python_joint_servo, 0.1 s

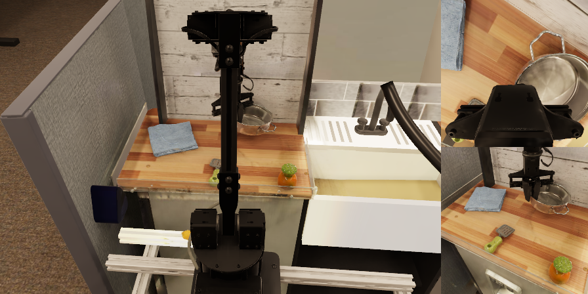R joints 3 22 9 0 59 -29, 356 12 62, -1 -1 -100, 52 -85 0, 5. Camera -325 -19 523, 78 7 -62, 8 -100 -1
arm.servo_j([0.052, 0.383, 0.157, 0.008, 1.033, -0.503])
arm.gripper.move(0.005)

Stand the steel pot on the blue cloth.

arm.servo_j([0.135, 0.345, 0.214, -0.011, 0.992, -0.568])
arm.gripper.move(0.000)
